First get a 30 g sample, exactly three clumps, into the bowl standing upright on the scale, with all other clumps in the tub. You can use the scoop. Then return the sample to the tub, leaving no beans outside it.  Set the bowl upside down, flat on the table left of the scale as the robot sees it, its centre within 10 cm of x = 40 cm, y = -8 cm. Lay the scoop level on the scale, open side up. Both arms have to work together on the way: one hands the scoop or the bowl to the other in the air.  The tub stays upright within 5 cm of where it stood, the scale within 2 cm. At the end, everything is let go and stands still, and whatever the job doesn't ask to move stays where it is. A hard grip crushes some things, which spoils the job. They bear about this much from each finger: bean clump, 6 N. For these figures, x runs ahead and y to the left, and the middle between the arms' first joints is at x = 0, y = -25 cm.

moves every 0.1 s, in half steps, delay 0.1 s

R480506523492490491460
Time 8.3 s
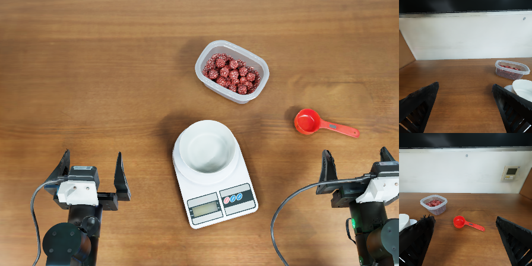C571 R571680304495510599600500505095 L451683302500511599600502500095

R459510544483480481460
R442524557474470474464
R434506559477464471482
R432490563483462470491
R427486564486460469500
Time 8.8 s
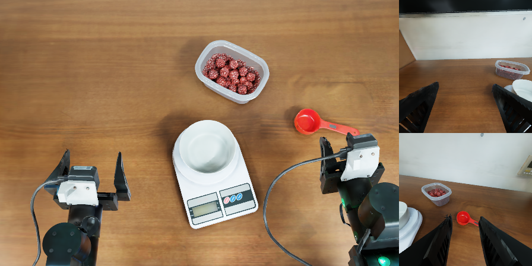C571 R563687314485529595598490519039 L451683302500511599600502500095

R427484567487460470500
R427484567487460470500
R427482567486460472500
R427486567486460472500
R427488567488460472500
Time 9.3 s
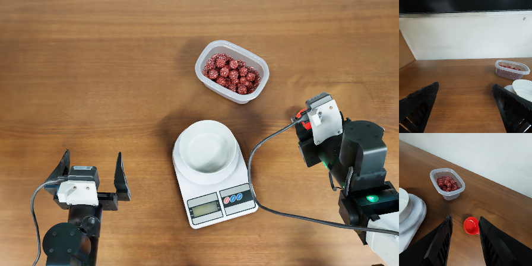C571 R551691326472552581587479544039 L451683302500511599600502500095

R426490569488460472500
R426490569488460472500
R428490570487460474500
R427490571487460474500
R427490571487458474500
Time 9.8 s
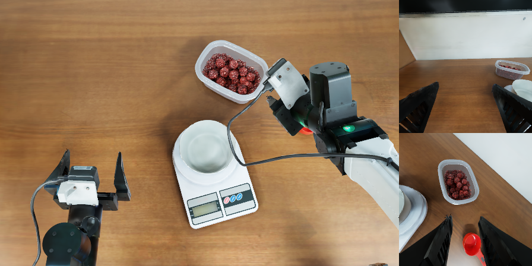C571 R539694339467571562569474567038 L451683302500511599600502500095

R425492572487458474500
R426494573488458477500
R426498573488458477500
R426504570488460477500
R433528561492466482500
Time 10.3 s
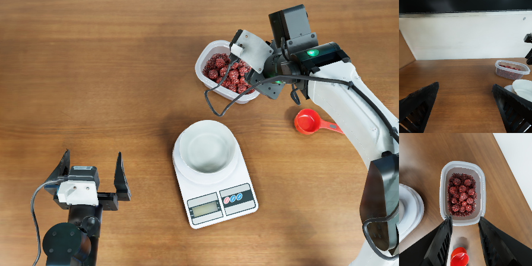C571 R527697352469587538546478586038 L451683302500511599600502500095

R443550552496472486500
R466560531498482492500
R480554519500488496500
R487526511504492498500
R488510505
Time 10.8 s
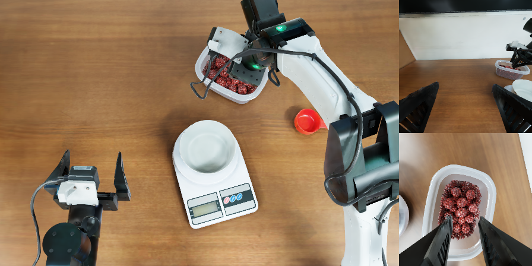C571 R520706360471591530533480592038 L451683302500511599600502500095

R490510501
R490508501
R490510501
R490508501
R491508500
R495504502
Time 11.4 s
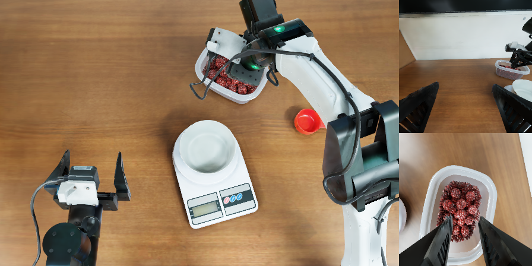C571 R519707360471591530531479593038 L451683302500511599600502500095

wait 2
R498496503
R498496503
R498496503
R498496503
R499496502
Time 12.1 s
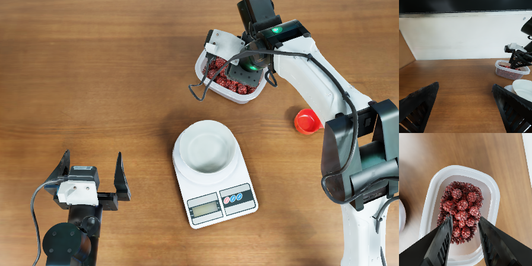C571 R519708360471591530530479593038 L451683302500511599600502500095

hold
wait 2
R500504500498502499495
R501510498498502499495
R501514498497502498492
R505518496495502497494
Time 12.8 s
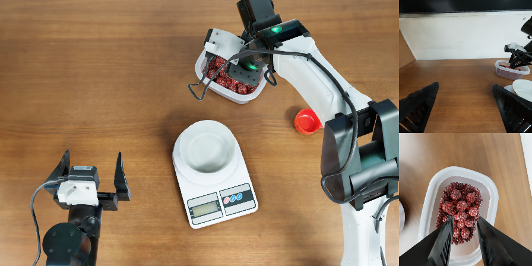C571 R519708360471591530530478593033 L451683302500511599600502500095

R505522496495502497500
R502522497
R502518497
R503520495494502499500
R505526491492502498500
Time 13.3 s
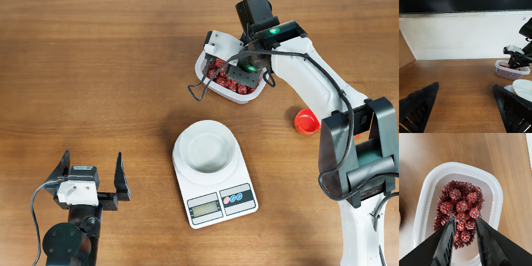C571 R519711361472591530530479593029 L451683302500511599600502500095

R504524493492502498500
R504520493494502499500
R506520494494502499500
R506518494494502499500
R506516494
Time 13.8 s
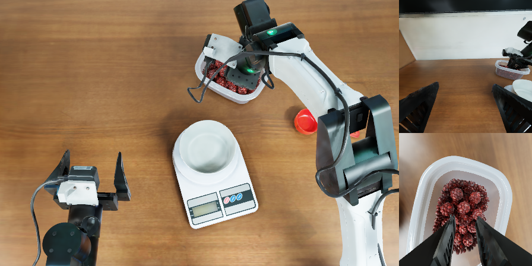C571 R519714360473592527530481594029 L451683302500511599600502500095

R506510494
R506508494
R506508494
R506508494
R506508494
R506508494
R506508494
R505506496
R505506496
R505506496
R505506496
R503506495
R503506495
R502504497
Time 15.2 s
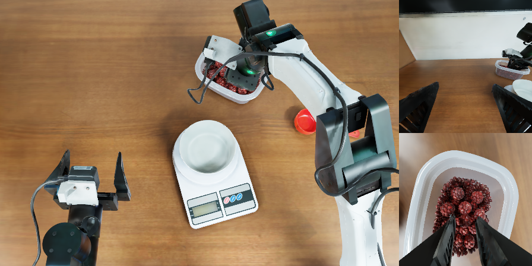C571 R519715360473593527530482594029 L451683302500511599600502500095

hold
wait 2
R498502499500500500493
R498500499500500500493
hold
hold
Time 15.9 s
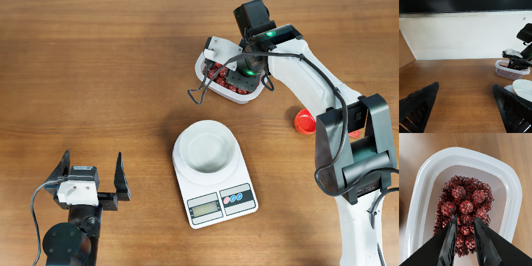C571 R519715359474593526530482594023 L451683302500511599600502500095

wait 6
R501488503502500501500
R500478504503500502500
R500454504510500503500
R498430503513500505500
R497404498515498506500
R493376496518500508500
R486362485521500507500
R479362472518500508500
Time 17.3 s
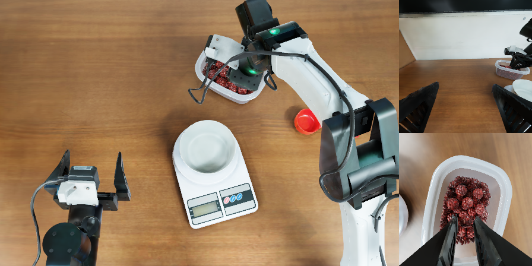C571 R520709357473593527531482593023 L451683302500511599600502500095

R480394475515498506500
R485430487514498503500
R495456497511500501500
R498464499509500500500
R497460501511500501500
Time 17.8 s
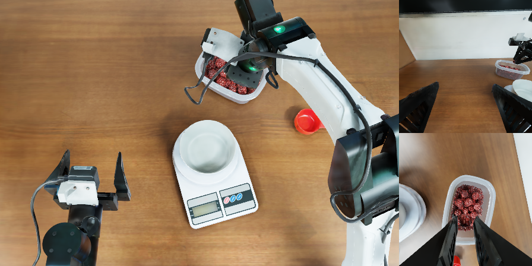C571 R518699354471591530531479593023 L451683302500511599600502500095

R497460501511500501500
R496462500510500503500
R495470502508500502500
R496484502
hold
